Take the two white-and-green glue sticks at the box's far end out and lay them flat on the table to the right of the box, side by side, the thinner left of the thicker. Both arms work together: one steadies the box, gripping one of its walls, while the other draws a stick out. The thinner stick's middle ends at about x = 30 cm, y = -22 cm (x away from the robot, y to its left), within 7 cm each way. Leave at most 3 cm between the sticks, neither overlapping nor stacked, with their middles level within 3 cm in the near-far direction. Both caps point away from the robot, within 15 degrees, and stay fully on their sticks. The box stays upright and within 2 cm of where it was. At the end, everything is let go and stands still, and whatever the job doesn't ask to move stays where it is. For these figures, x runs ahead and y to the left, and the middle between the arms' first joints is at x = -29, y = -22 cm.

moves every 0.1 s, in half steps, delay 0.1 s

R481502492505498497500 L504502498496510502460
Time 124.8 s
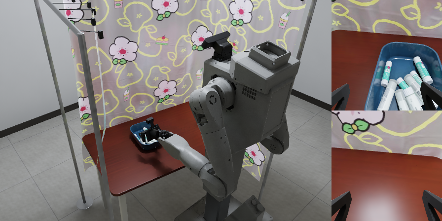C534 R558792694440538571577502564089e656780569 L465792617440536571577501564089e572780499

R461508481511492496500 L509498502492520504460
R423514464519486493500 L511500499486532507460
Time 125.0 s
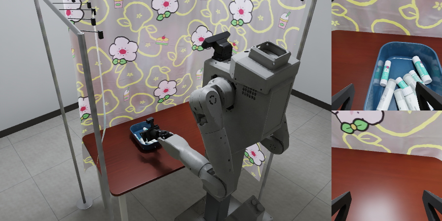C534 R557793694441537572577499564089e656780570 L466793618443537573579502561066e570779497

R444512474514490493500 L508500496489526507481
R434512470516488493500 L508498496488530508500
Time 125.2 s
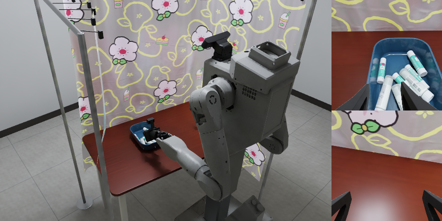C534 R549794690439535571574494567089e655780571 L467794617450539577585506552037e564779492

R462504486514492496500e508506525 L510498498491524505500
R423514464516484493460e502512538 L514498499486530507500
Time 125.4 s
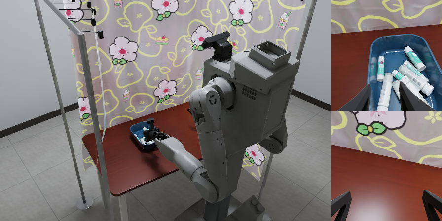C534 R544794689438532572572488568089e655781572 L468794616456541580589509545035e559777487

R451510477514490493460 L510498501489524507500
R422512466519484490460 L511500499488532508500
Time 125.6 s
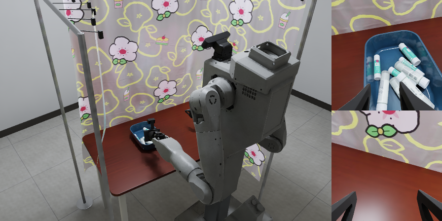C534 R540795687437530571571485569076e655782574 L469794616461543581592511539036e554776484

R450504482514490493472 L508498499489526507500
R419512463515482489489 L513500497486532507500
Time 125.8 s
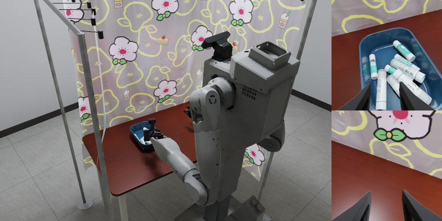C534 R532796683434528570566477571034e653783578 L471794616470546584595514527036e547774480

R450506482512488492500 L507500498489524507500
R420512467516482487500 L510502498488530508500
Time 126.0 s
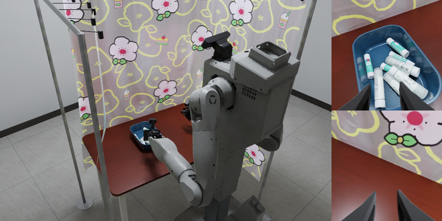C534 R525796681432526568562472573026e652784581 L472795615477549584597517517036e541772476

R450506482512488492500 L506502500491524508500
R419510466513478485500 L513506497485536508500
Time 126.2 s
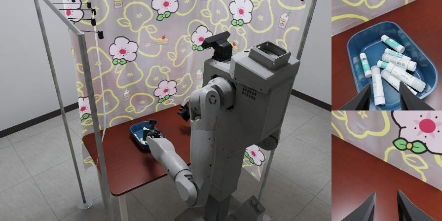C534 R519797678430525566558466574027e650785584 L473796614484552584598519507036e535769473

R399506462518472479500 L511504499484538510500
R421508470514478483500 L511504499485536508500
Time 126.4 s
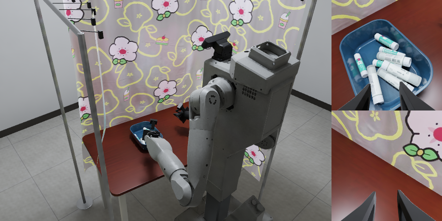C534 R515797676428526565554462575027e648786587 L474796614489554584598520500036e530768472

R429498482511478483500 L504504498484540513500
R457502490509486484500 L503504500489528509500
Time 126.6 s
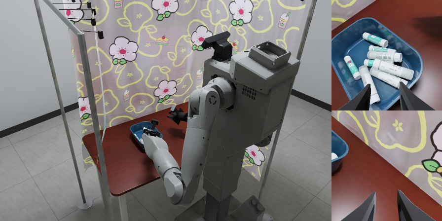C534 R502798671423528558542454578027e643788595 L476797614501559581596522483036e519763470

R429508472510474479500 L510508501485536508500
R444502482509480484500 L502502501491524508500
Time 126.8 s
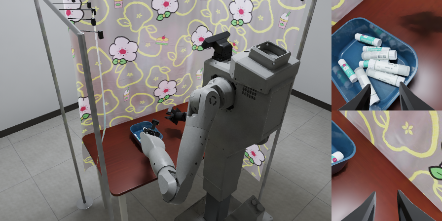C534 R498799670422531554535450579027e641789599 L478798613507562578594523474036e513761469

R425504471509468474500 L504508501487534510500
R415502473514462465500 L503510500484544513500
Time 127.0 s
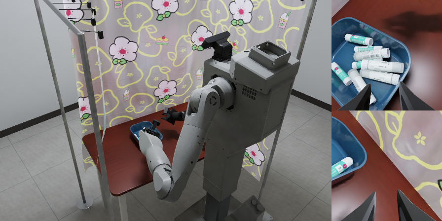C534 R490798666420535548524445580027e637789606 L479800613515566574589523461036e505758470

R406504468516450459500e432488644 L507520498477554512500
R403498473519446456500e417476658 L486508504483546514500
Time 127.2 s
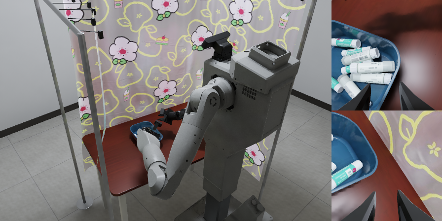C534 R484799663418542540510442581027e633789614 L483803612526571566581521445036e498755472

R432496487514460468500e436480616 L479500509490532512500
R435502484515456463500e433470624 L485502508488532511500
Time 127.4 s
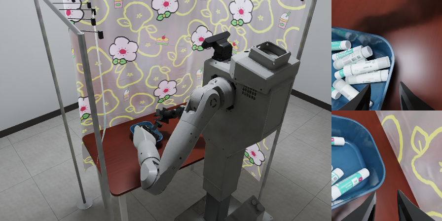C534 R478798661418546533498439579027e629789621 L482804612531574559573521435036e491752474

R438504484517452462500e425460627 L496512505484538510500
R458502494513466472500e447470591 L497514503485534508500
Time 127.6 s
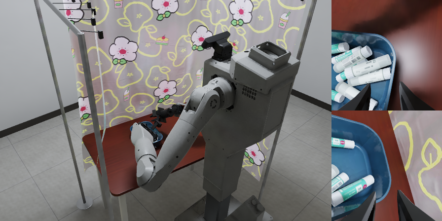C534 R472798658419554523479437575027e622786632 L482805612536578550563519425036e485751479

R476500503509480484500e468480554 L481498513492526509500
R494498510505494497500 L481490513499512507500
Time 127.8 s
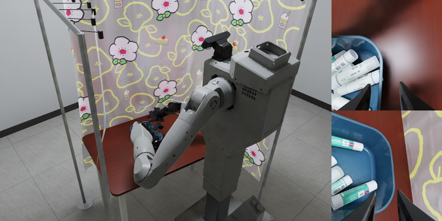C534 R467798657422560517466437570027e617784639 L483807611541581542553516417036e482751482

R506508502 L488492508
R509518489
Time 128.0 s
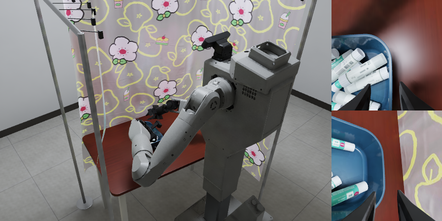C534 R466796659422560518466435569027e615783641 L480806613540582541551517416036e480751485

R508514491 L504502498
R507510495
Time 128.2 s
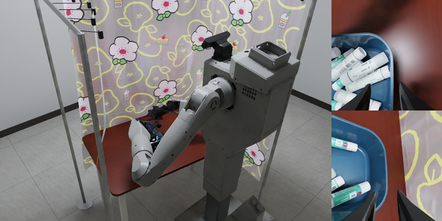C534 R466797658422560517466436569027e616783641 L480806613539582542551518416036e480751484

R507510498
R504508498
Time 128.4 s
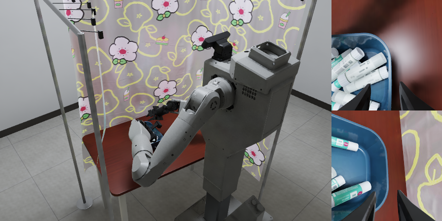C534 R467797658422560517466436569027e616783641 L480806613540582541551518416036e480751484

R501504498
hold
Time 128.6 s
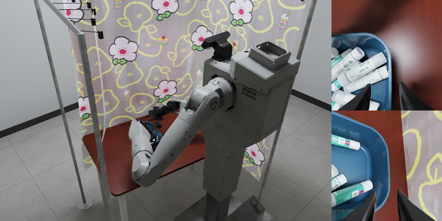C534 R467798658422560517465436569027e617783641 L480806613540582541551518416036e480751484

hold
R488500490507480488500 L500518500
R477500481514458478500 L502536501500502500500
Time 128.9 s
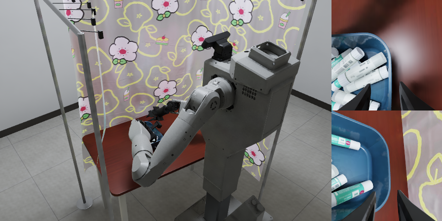C534 R467799657423562515463437568027e616783642 L480806613540582541550518415036e480751485

R468492489521452475500 L503544500
R470476520519470487500 L502526501
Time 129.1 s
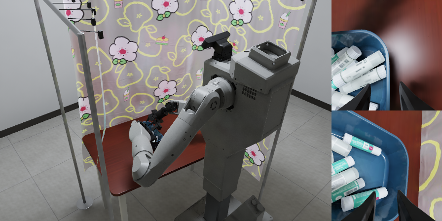C534 R466802651427568505447439559027e613780647 L481810612540583540549517415036e480752485

R471482512518466484500 L500520503
R471498491519456477500 L499514502500500500483
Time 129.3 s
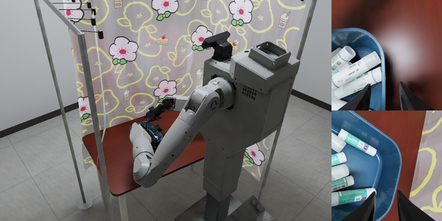C534 R463799653430571501438438548027e609776655 L482813612541582540549517415036e481753485

R467508483519448471500 L496508502500500500483
R459496497522450474500 L499502502500500500472
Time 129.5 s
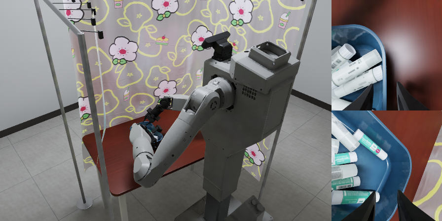C534 R463803649438579494425443533027e604772660 L481814612540583540549517415023e482754486

R451486493519448477500 L500500503500500500484
R452488483519448477500 L500500500500498500494
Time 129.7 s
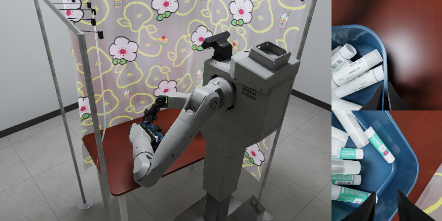C534 R460804649448585489415450515027e596766664 L481814613540582540549517415004e481754486

R456496478519450474500
R458498475518450473500
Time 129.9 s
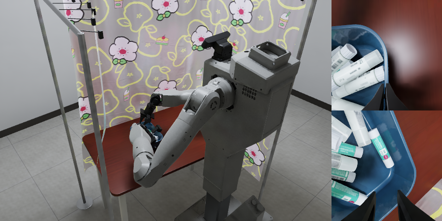C534 R456804648458590487410458495027e587760666 L480814613540583540549517415003e481754486

R455498473516450474500
R455494476516454477500
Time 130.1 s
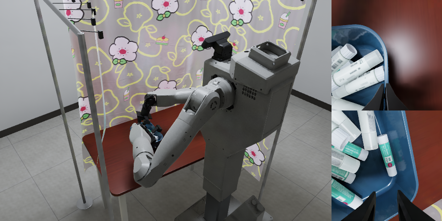C534 R455806645468594486408466481027e580757666 L480814613540583540549517415003e481754486

R458490475515458479500
R471488481507476488500
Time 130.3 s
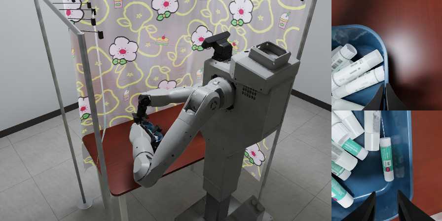C534 R451807643482598488411478460027e569751663 L480814613540583540549517415003e481754486

R481488489501492498500
R493492496
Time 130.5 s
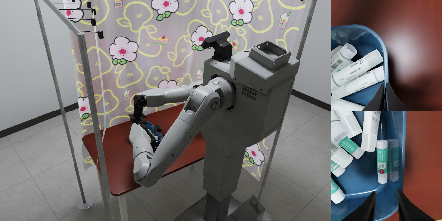C534 R449807641486598489413483453027e564748661 L480814613540583540549517415003e481754486

R500502506
R499500504
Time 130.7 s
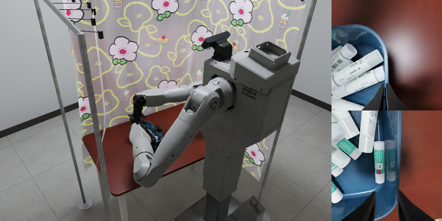C534 R448806640486598489414482453027e563747661 L480814613540583540550517415003e481754486

hold
hold
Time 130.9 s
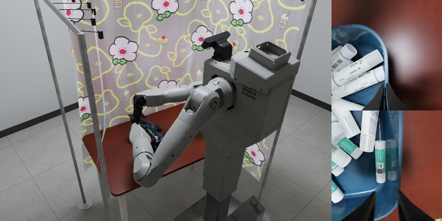C534 R448806640486598489414482453027e563747661 L480814613540583540550517415003e481754486

hold
R501518498
R504538495
R505558491
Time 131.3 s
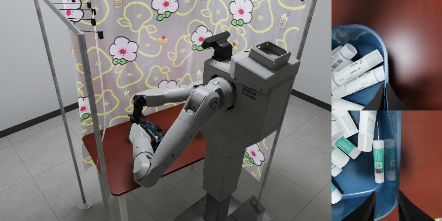C534 R447807641485598488413481454027e563748661 L480814613540583540550517415003e481754486

R507568485
R502556486
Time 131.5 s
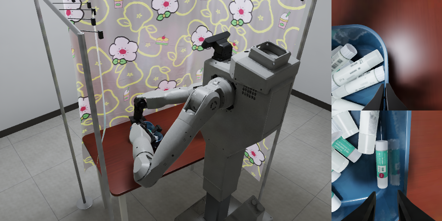C534 R448813641485598488413481454027e564749660 L480814613540583540550517415003e481754486

R496538483
R493522486
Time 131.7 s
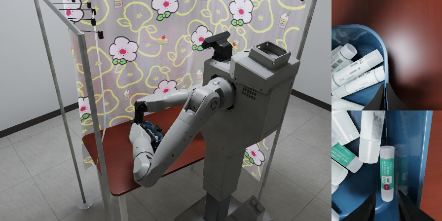C534 R449818641486598488413482455027e564750658 L480814613540583540550517415003e481754486

R495516493
R498516496
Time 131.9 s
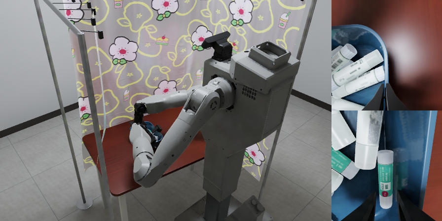C534 R448821640486598488413482454027e563751657 L480814613540583540550517415003e481754486

R500518497
R504516495
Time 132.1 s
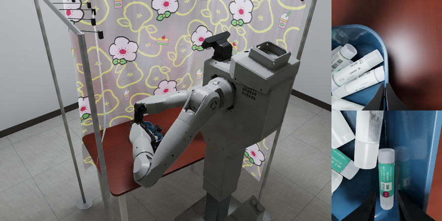C534 R448822640485598488413482454027e563751656 L480814613540583540550517415003e481754486

R507516495
R508516496501500498500e503498505
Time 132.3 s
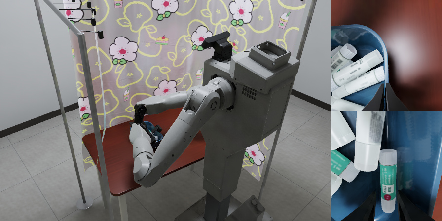C534 R448823640485598488413481454027e563751656 L480814613540583540550517415003e481754486

R508516499501504498500e505498507
R504510501500510500500
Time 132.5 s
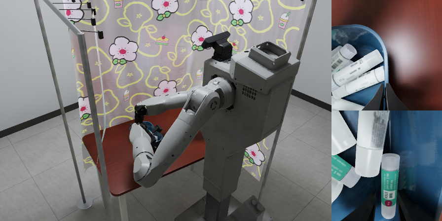C534 R449825639486598489413482454027e563751656 L480814613540583540550517415003e481754486

R500506503500514500500
R496504502500510500483
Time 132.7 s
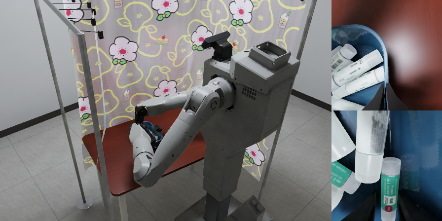C534 R449825640485598489411482457027e563751656 L480814613540583540550517415003e481754486

R495504493500502500483
R497504495500500500491
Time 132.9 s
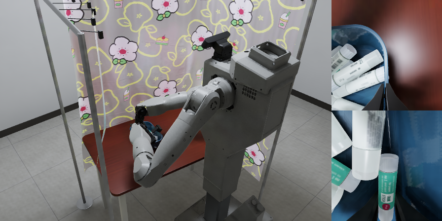C534 R449826641485598490410482460019e563752656 L480814613540583540550517415003e481754486

R500504494500500500492
R500502494500500500492
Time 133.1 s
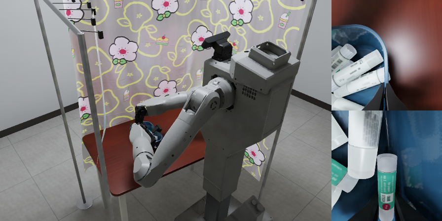C534 R449826641485598490410482460018e563752656 L480814613540583540550517415003e481754486

R500502494500500500493
R501504496
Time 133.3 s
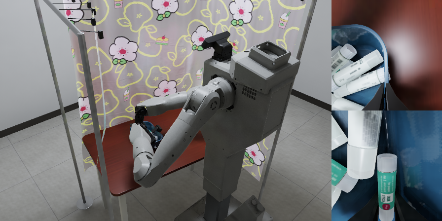C534 R449826641485598490410482460018e563752656 L480814613540583540550517415003e481754486

R501502496
R501502496
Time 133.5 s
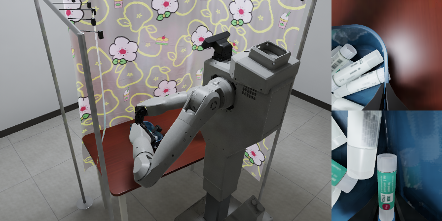C534 R449826640485598490410482460018e563752656 L480814613540583540550517415003e481754486

R501502496
R501502496
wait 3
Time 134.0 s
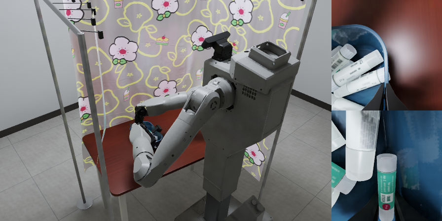C534 R449826640485598490410482460018e563752656 L480814613540583540550517415003e481754486

hold
R500484503
R500466506
R501432511
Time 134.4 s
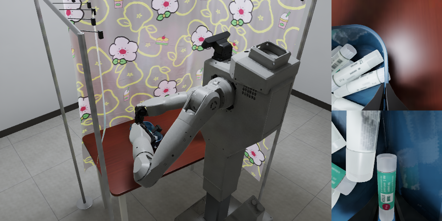C534 R449825639485598490410482460018e563752656 L480814613540583540550517415003e481754486

R500406518
R515398554502500501490
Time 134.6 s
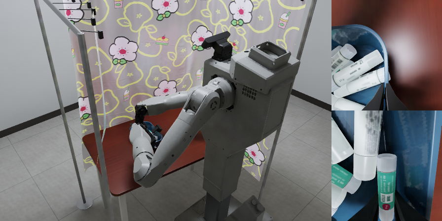C534 R450820638487598489410483459018e564751658 L480814613540583540550517415003e481754486

R530404580506496500490
R555444606508492494490
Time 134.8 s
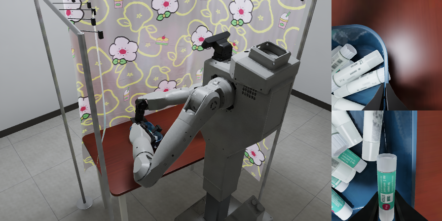C534 R452811641486598489411483458018e566749663 L480814613540583540550517415003e481754486

R567474619511488491490
R575488623510484488490
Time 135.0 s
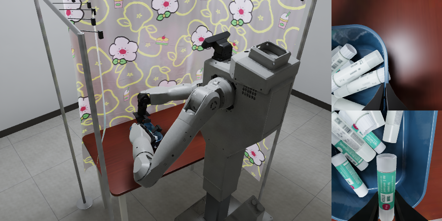C534 R457806650489599492412486454018e571747669 L480814613540583540550517415003e481754486

R574490620512482486490
R569490613512480486490
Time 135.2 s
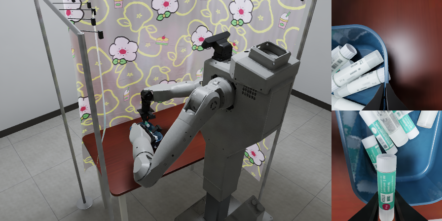C534 R463807659493600493414491450018e574746673 L480814613540583540550517415003e481754486

R565486612513482488490
R558514599511486491490
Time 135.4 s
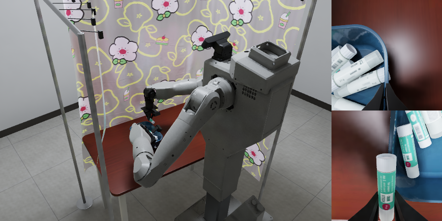C534 R471808669499600497418498443018e579744678 L480814613540583540550517415003e481754486

R553544589509488492490e531480531
R532570555505494494490e512494510
